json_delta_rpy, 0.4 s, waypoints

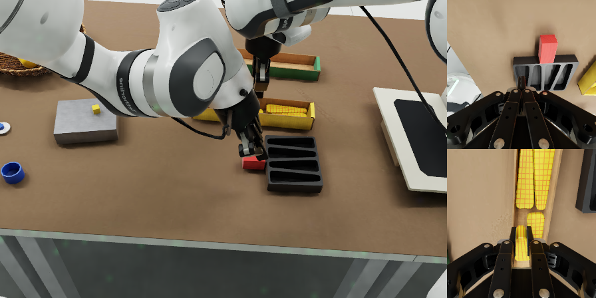R 513 -101 69, -1 -1 -100, -100 0 1, 17. L 305 -101 89, -2 -42 -91, 100 -4 0, 0. Camera -246 -17 721, 66 -1 -75, 3 -100 4

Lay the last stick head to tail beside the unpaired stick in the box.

{"right": {"position": {"x": -0.4, "y": -0.2, "z": -17.6}, "rotation": {"roll": 0.5, "pitch": -0.6, "yaw": 0.1}, "grip": 0.00}, "left": {"position": {"x": 0.2, "y": 0.1, "z": 0.0}}}
